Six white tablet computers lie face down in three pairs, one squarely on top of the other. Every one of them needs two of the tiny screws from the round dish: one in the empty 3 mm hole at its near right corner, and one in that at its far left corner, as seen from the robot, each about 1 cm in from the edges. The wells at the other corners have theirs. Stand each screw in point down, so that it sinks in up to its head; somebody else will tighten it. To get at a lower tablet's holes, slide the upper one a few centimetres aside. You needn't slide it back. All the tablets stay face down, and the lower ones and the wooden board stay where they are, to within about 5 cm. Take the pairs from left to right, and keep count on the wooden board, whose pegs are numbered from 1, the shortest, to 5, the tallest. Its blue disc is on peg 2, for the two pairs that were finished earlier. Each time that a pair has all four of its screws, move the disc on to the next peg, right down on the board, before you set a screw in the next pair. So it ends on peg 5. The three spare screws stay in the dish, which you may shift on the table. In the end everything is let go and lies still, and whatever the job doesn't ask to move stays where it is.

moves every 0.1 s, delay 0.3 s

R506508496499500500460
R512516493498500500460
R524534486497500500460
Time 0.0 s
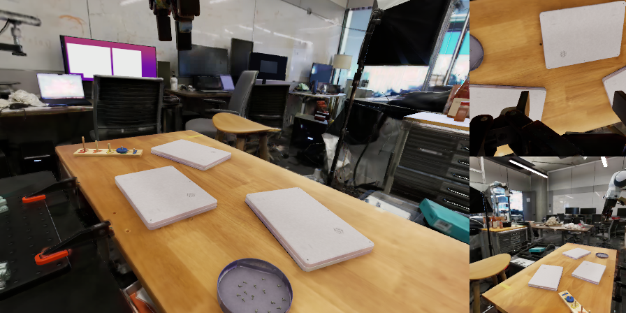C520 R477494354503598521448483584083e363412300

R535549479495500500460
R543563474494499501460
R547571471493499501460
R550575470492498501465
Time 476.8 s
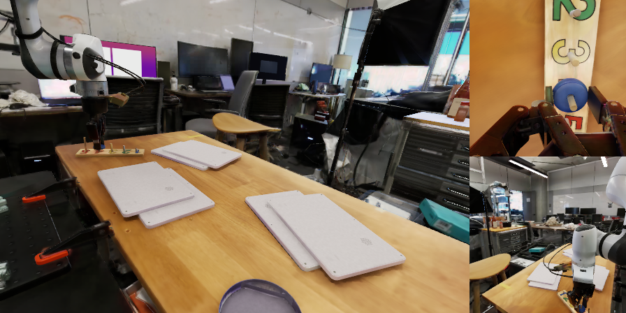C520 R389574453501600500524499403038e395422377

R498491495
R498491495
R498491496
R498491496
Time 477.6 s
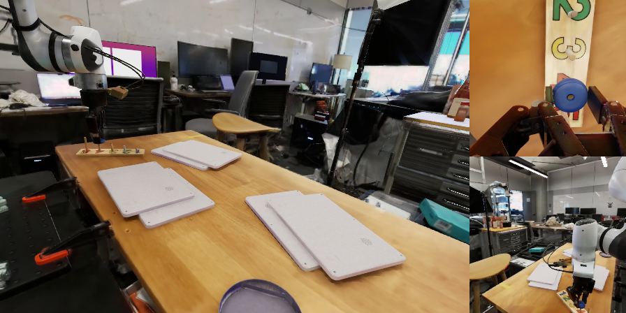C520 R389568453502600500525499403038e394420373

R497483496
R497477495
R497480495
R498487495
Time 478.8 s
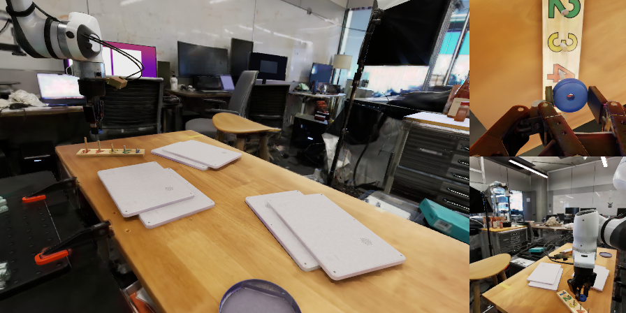C520 R388561452501600499524499403038e394416368

hold
hold
hold
hold
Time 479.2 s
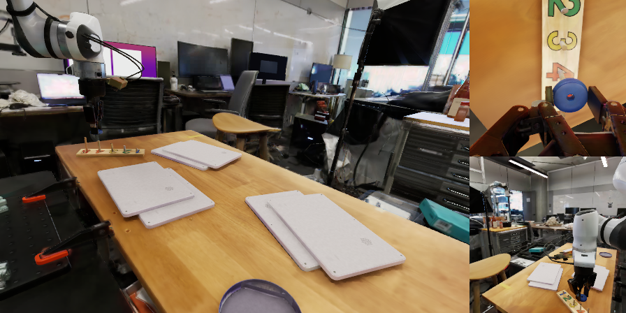C520 R388560452500600499524499403038e394416367

hold
R495498499
R489496498
R482496497
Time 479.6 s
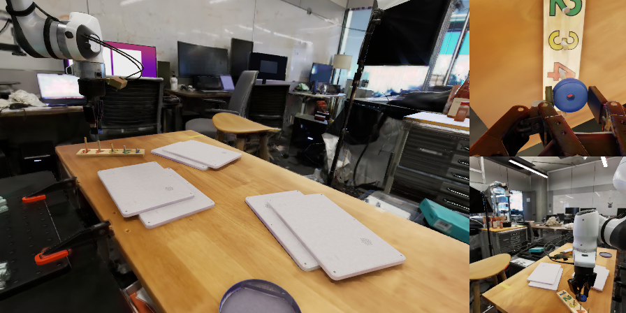C520 R388560453500600500524500403038e394416367

R477497495
R476499495
R477501495
R484502497
R490503498
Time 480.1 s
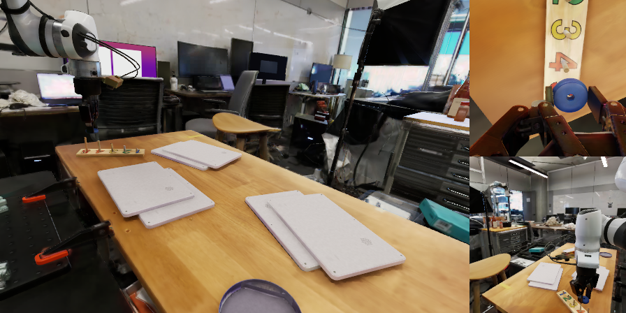C520 R383560452500600500526500404038e393415367

R495503500
R497504500
R498505501
R498506501
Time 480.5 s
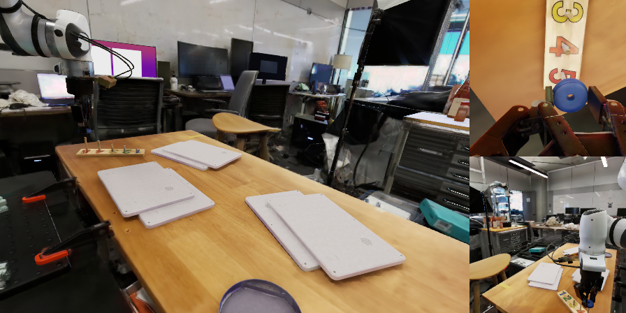C520 R379560451499600500526500404038e392415367

R498506501
R498507502
R498507502
R498508503
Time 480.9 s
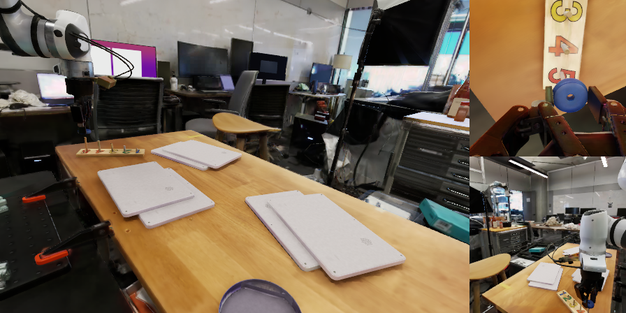C520 R379560450499600500526500403038e392415367

R498508503
R498508503
R498508503
R498509503
R499508503
R501506504
R502504504
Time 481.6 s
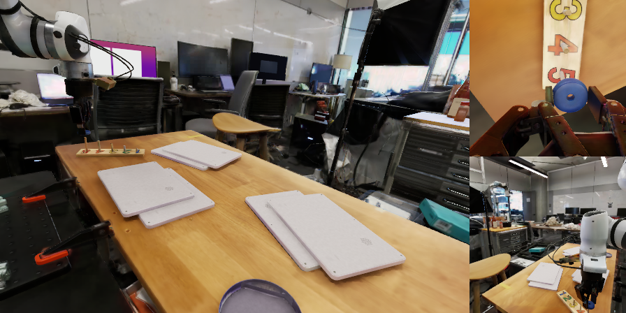C520 R378561450499600500525500403038e392415367

R502503505
R502503505
R502503505
R501503505
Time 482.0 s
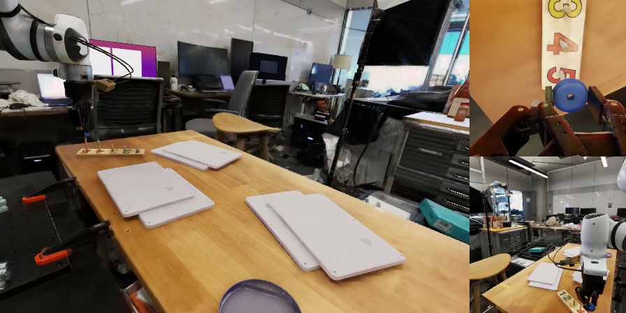C520 R378563450499600500524500403038e392416368

R501503505
R501503505
R500504504
R500504503
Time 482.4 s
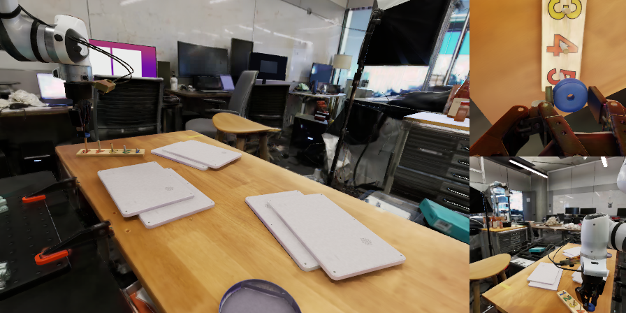C520 R378563450500600500524500403038e392416369

R500504502
R500503502
R500502502
hold
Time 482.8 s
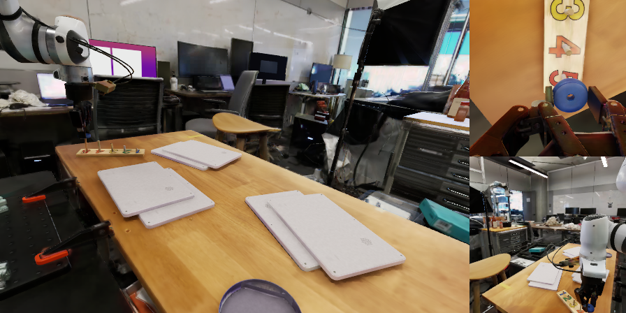C520 R378565451500600500524500403038e392417370

hold
hold
hold
hold
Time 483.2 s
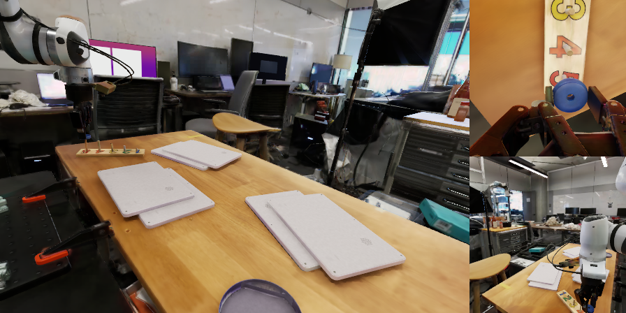C520 R378565451500600500524500403038e392417370

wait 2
R501502499
R501504499
R500507499
R500509500
R499510500
R499511501
R500511501
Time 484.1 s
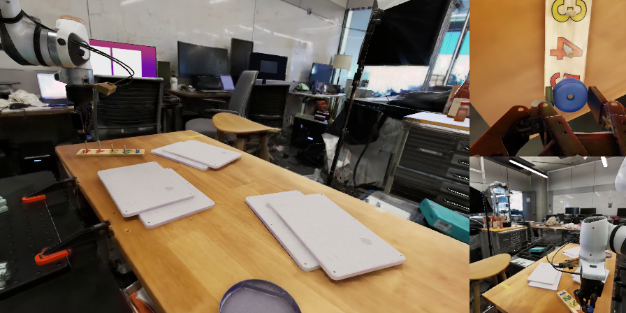C520 R379566451501600500524499403038e392418371

R500511501
R500510501
R500510501
R499510501
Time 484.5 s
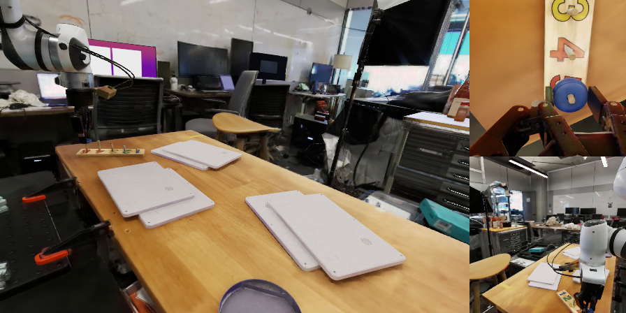C520 R378569451501600499524499403038e392419373

R499510501
R499510501
R500510501
R500509501
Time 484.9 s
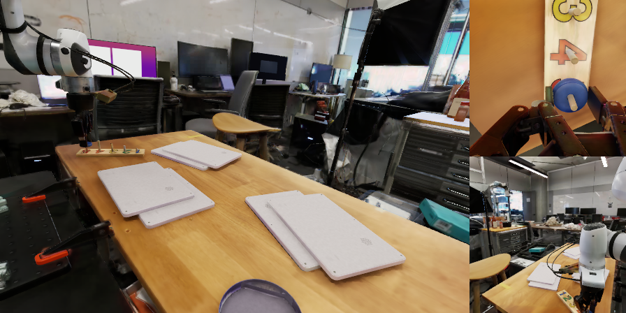C520 R378573451501600499524499403038e392421376

R500508501
R500506501
R500504501
R499502501501500500529
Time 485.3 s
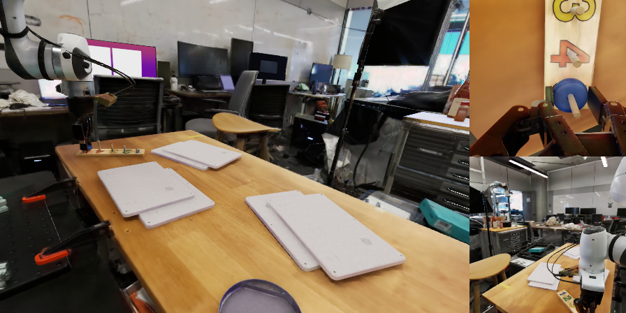C520 R379576451500600499524499403038e393423377

R499500501501500500529
R499500501500500500529
R500499500500500500522
R500500500500500500513
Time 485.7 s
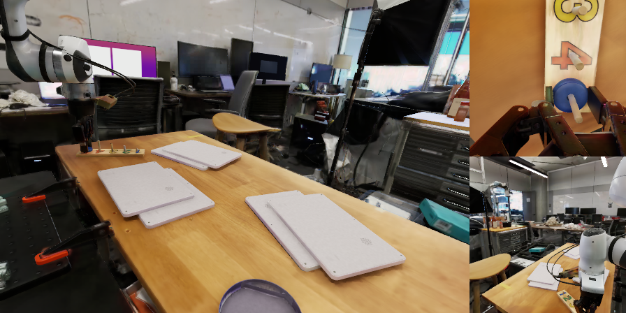C520 R378577451500600500524499403041e393423378

R500500499500500500505
hold
hold
hold
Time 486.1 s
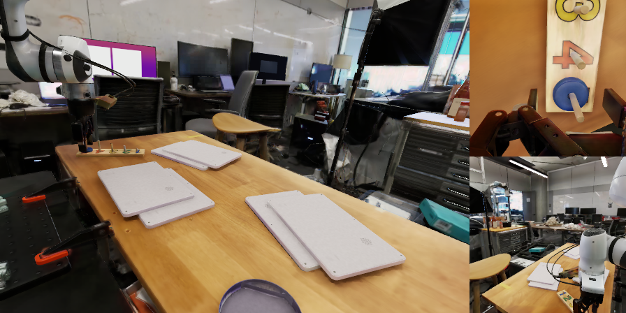C520 R378577451500600500524500403067e392423378

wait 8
R500495499
R500491499
R500487499
R500482499
R500479499
R500477497
R500476494
R501476493
R501476492
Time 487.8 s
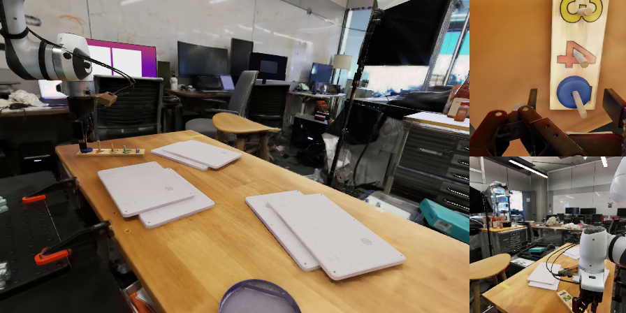C520 R378574453501600502525501403067e392422377

R501475491
R501456485498501502516
R501437479498500502516
R502426471498499501514
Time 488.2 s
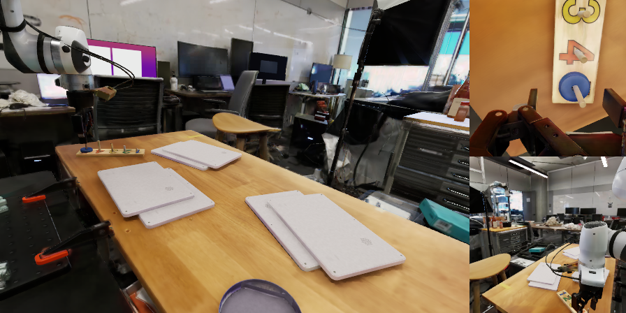C520 R378569453502600502524501403067e392419372

R504421463498498501505
R504442466
R503464472
R502484479
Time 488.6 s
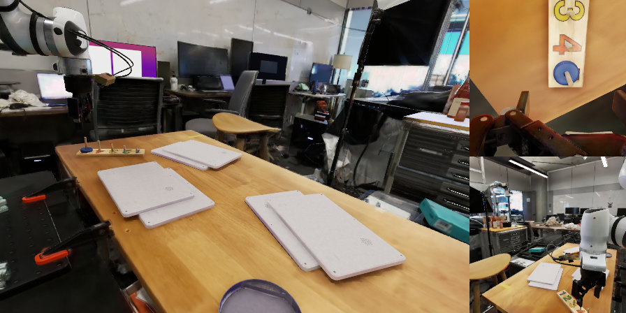C520 R378553451501600501522501403083e391413362

R501496485498498501500
R501499491
R500498497
R499497500
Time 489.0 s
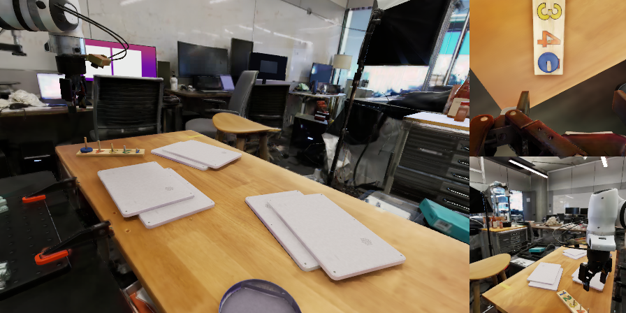C520 R379544445501600501523501403083e388408351

R499497502
R499497502
R499498502
R500499502
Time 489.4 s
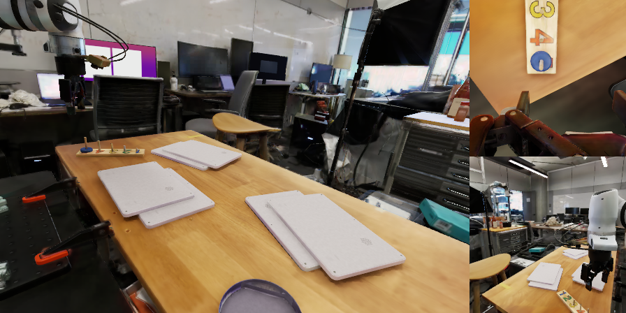C520 R379544443500600500524500403083e388407350

hold
hold
hold
hold
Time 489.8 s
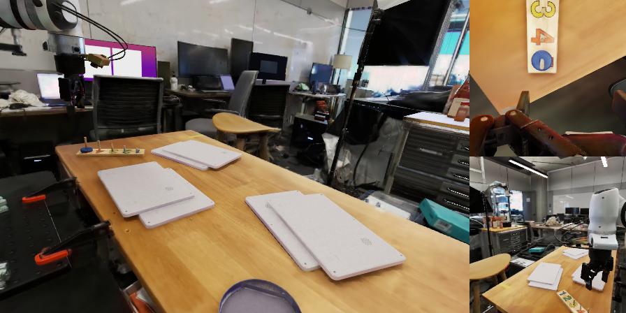C520 R379544443501600500525500403083e388407350

hold
hold
hold
hold
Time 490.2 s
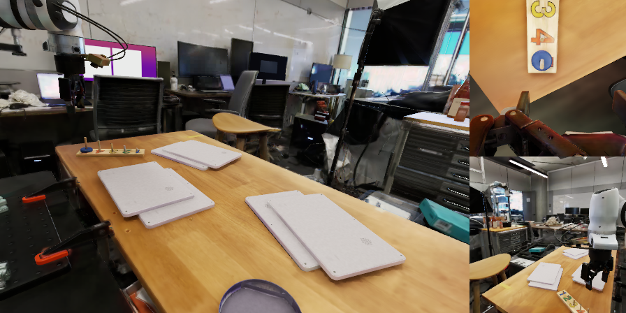C520 R379544443501600500525500403083e388407350

hold
hold
hold
hold
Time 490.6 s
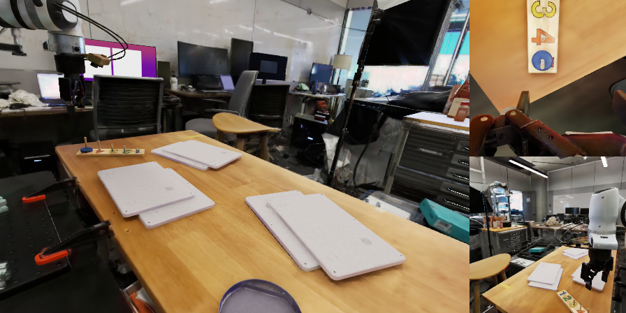C520 R379544443501600500525500403083e388407350

hold
hold
hold
hold
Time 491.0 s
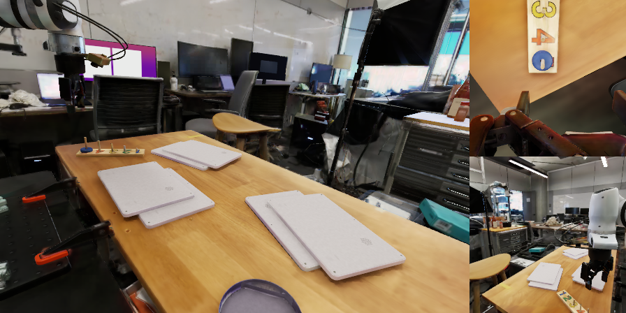C520 R379544443501600500525500403083e388407350

done
